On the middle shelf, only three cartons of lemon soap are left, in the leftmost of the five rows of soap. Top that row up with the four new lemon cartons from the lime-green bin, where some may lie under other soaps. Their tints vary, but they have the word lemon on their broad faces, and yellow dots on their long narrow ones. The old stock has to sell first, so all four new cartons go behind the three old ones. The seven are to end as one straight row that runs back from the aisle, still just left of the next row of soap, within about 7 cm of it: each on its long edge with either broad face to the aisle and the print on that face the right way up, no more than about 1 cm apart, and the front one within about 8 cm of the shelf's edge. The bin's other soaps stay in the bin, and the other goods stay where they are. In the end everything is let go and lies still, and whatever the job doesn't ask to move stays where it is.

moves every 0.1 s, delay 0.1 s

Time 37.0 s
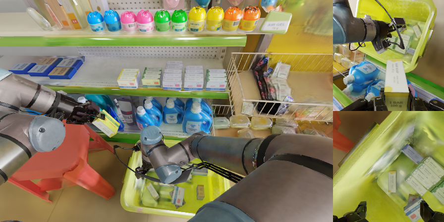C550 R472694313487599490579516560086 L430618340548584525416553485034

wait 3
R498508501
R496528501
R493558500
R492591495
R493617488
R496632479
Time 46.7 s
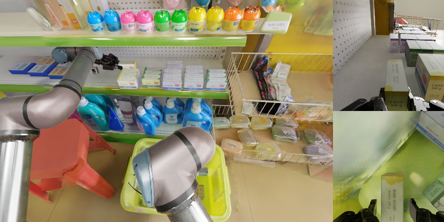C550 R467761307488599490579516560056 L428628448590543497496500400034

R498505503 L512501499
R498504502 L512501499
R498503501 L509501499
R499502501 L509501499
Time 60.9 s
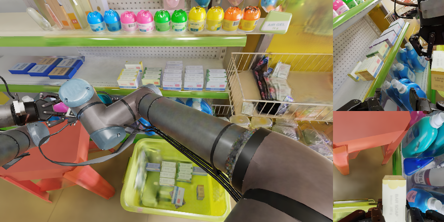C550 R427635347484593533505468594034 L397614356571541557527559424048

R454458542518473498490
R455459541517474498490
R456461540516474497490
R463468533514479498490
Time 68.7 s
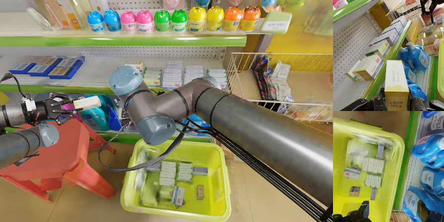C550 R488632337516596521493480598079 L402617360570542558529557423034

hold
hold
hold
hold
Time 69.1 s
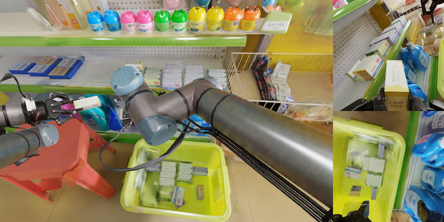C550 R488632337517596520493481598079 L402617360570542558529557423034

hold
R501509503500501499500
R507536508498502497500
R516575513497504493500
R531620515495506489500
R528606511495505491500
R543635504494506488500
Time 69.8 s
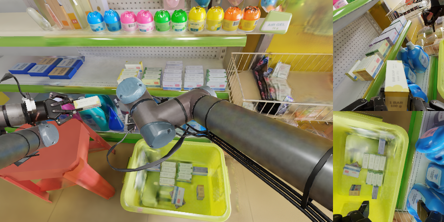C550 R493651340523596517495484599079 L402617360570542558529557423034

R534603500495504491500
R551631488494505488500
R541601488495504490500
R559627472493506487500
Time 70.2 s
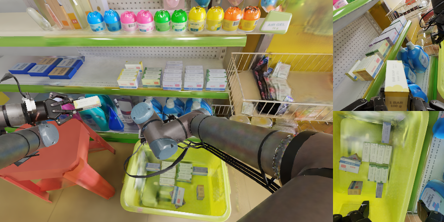C550 R502679340532594512498489599079 L402617360570542558529557423034

R547597475495504490500
R564617457493505487500
R551588463495504490500
R566601445493505488500
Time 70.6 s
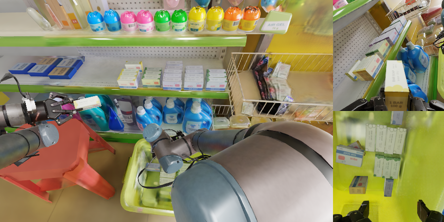C550 R517708331542591505501494600079 L402617360570542558529557423034

R575602430492505487500
R562581441494504489500
R564575433494504489500
R557561436494503490500
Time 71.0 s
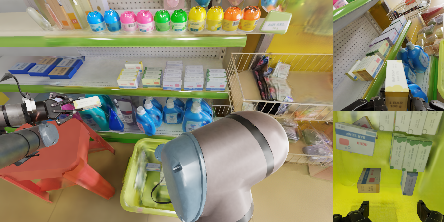C550 R531727318550587499504499600079 L402617360570542558529557423034

R548547445495503492500
R534532460496502494500
R521518475498501496500
R511509486
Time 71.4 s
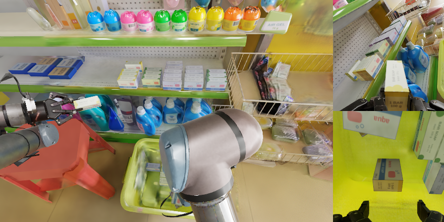C550 R542738306555583494507503600079 L402617360570542558529557423034

R505505493
R503502497
R501501498
hold
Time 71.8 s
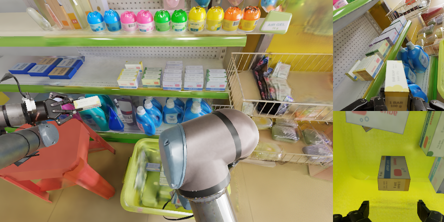C550 R543739305556583494507503600079 L402617360570542558529557423034

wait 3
L500500502499501500490
L499501507498501499490
L499502516495502498490
L499503525492504497490
L499504535489505495490
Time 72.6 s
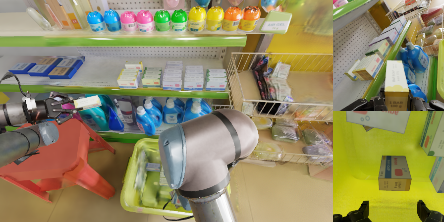C550 R543739304556583494507503600079 L402618362571542556529555421034

L500505542486506494490
L501505549483507493490
L502506553481508492490
L503505555480509491490
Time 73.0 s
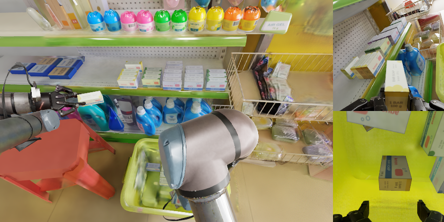C550 R543739304556583494507503600079 L402619375577545545527541413034

L504505555479509490490
L506504554479509490490
L507504551479508490490
L508503548480507490490
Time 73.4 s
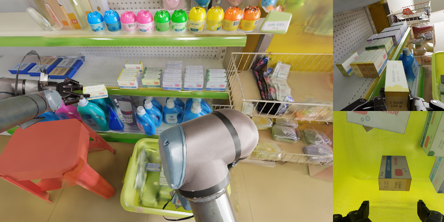C550 R543739304556583494507503600079 L402620386583545533523525406034

L508502543481506490490
L508501538483506491490
L508500531485505492490
L507500525487504494490
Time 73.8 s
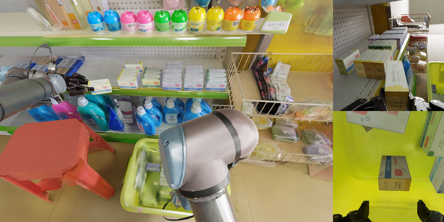C550 R543739305556583494507503600079 L404621396588543521520509402034

L505500518491503495490
L504500511494502497490
L502500507497501498490
L501500504
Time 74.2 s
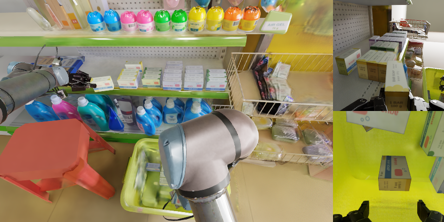C550 R543739305556583494507503600079 L405621400590541516518501402034

L501500502
hold
hold
hold
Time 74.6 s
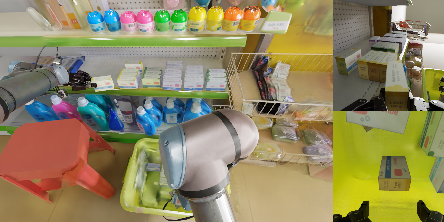C550 R543739305556583494507503600079 L406621401590540516517500402034

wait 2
L500500505
L500500520
L500501541500502500490
L501504562
L504507577499503500490
L506511585500504500490
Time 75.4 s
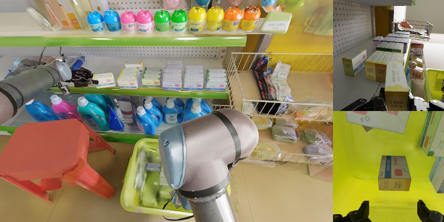C550 R543739305556583494507503600079 L406621411590540515516500401034

L509514583500504500490
L510515573500504500490
L509513556
L506510537
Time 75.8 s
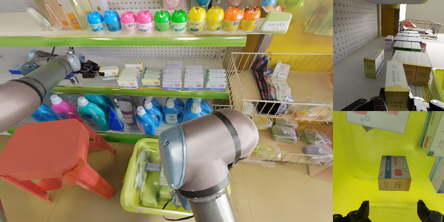C550 R543739305556583494507503600079 L408624431591540512513500401034

L504506521
L502504511
L501502505
L500501502
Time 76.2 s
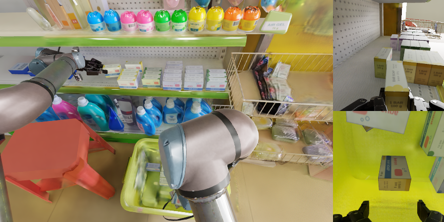C550 R543739305556583494507503600079 L409626436591540511512500401034

hold
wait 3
R500503500 L502501500
R500505500 L504501501500501500490
R500508501 L508503502500503500490
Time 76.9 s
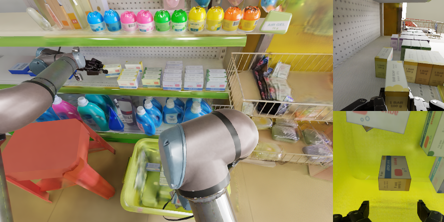C550 R543739304556583494507503600079 L409626436591540511512500401034

R499510502 L512504502500504500490
R499512502 L515504503500506500490
R499514502 L518504503500506500490
R499514501 L519504503500507500490
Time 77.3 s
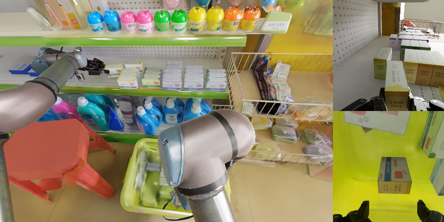C550 R543742305556583494507503600079 L412627437591540507508500400034

R499515501 L520503503500508500490
R499514501 L521502503500508500490
R499513501 L522502503500508500490
R499513501 L522501503500507500490
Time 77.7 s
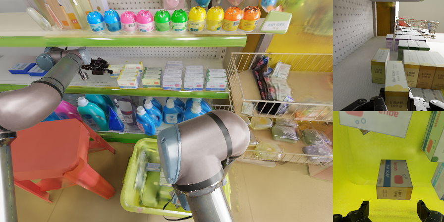C550 R543745305556583494507503600079 L417627438592540502502500400034

R499512501 L522501502500506500490
R498512501 L522501501500505500490
R498512501 L522501501500504500490
R498512501 L521501500500504500490
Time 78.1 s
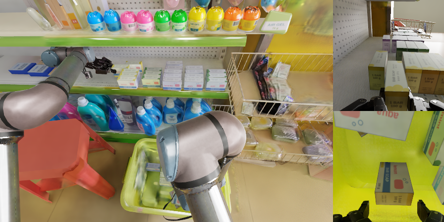C550 R543748305556583494507503600079 L422627438592540497497499400034

R498512501 L520501500500503500490
R498512501 L519500500
R498511501 L518500500500502500490
R498511501 L517500500
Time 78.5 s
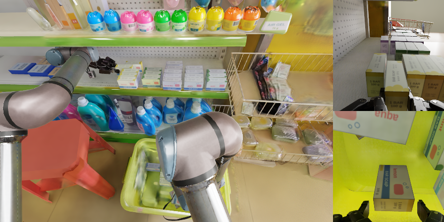C550 R542751305556583494507503600079 L427628438592540495495499400034

R498511501 L516500500500502500490
R499510501 L513500502
R499509501 L510499505
R499508501 L507499508
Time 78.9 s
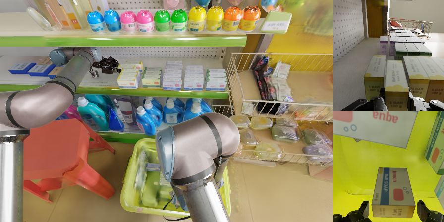C550 R542753305556583494507503600079 L430628438591540494493499400034

R499507501 L504501509
R499505501 L503500510
R499503500 L502500511
L501500509
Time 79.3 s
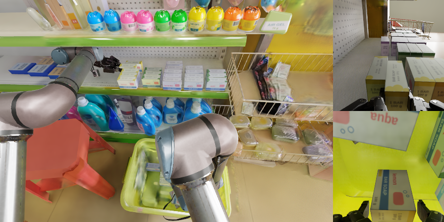C550 R542754306556583494507503600079 L431628441591540493493499400034

L501500508
L501500508
L501500507
L501500507
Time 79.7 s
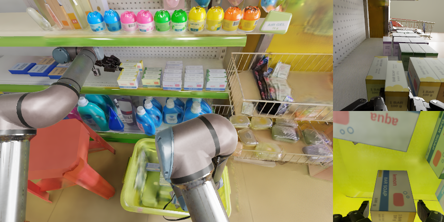C550 R542755306556583494507503600079 L431628443591540493493499400034

L501500507
L501501506
L501501505
L501500505
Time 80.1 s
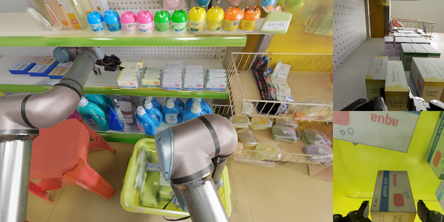C550 R542755306556583494507503600079 L432628444591540493493499400034

L501500505
L501500505
L501500504
L501500504
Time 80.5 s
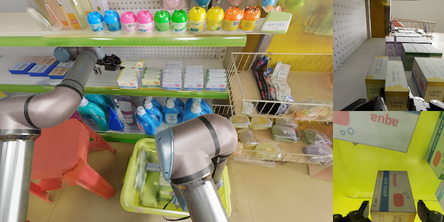C550 R542755306556583494507503600079 L432628445591540493493499400034

L500500504
L500500504
L500500504
L500500503
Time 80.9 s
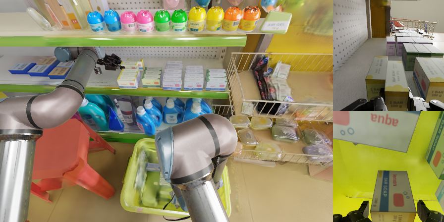C550 R542755306556583494507503600079 L432628446591540493493499400034

L501500503
L501500504
L501500504
L501500503
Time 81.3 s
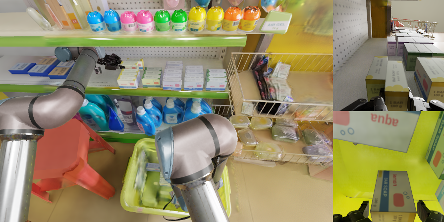C550 R542755306556583494507503600079 L432628447591540493493499400034

L500500502
hold
hold
hold
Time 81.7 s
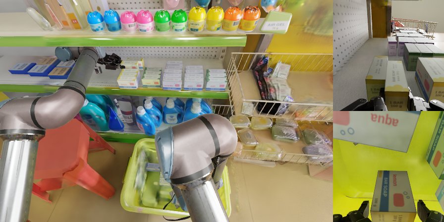C550 R542755306556583494507503600079 L432628448591540493493499400034

hold
L500500500500500500514
L500500500500500500514
L498500500500500500514
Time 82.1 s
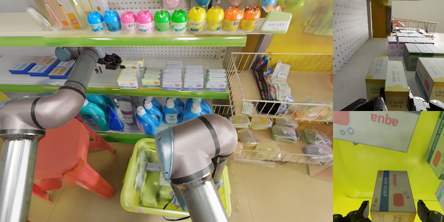C550 R542755306556583494507503600079 L432628448591540493493499400034

L496500501500500500514
L491500501500499500513
L487501501
L482501501
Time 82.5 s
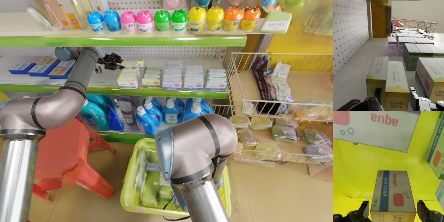C550 R542755306556583494507503600079 L431628448591540494493499400048

L480501502500498500500
L480501500
L480501499
L485501493
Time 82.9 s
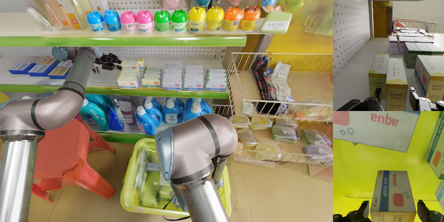C550 R542755306556583494507503600079 L427628448592540495495499400048

L490501488
L494502483500500501500
L497499480
L503499481
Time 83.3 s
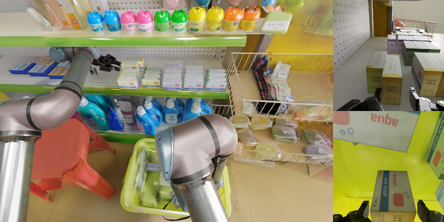C550 R542755306556583494507503600079 L425629445592540495495499400048

L508499483
L512499488
L517498491
L519498494
